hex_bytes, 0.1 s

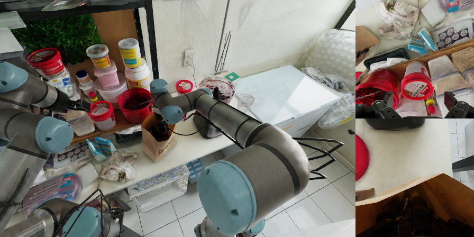R -73 725 527, 1 100 0, 31 0 -95, 32. L -415 496 463, -2 88 47, -100 -1 -3, 87. Camera 907, 0 76 65, 100 0 0

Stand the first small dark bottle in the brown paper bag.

800800800800800800F2780080080080080080000F
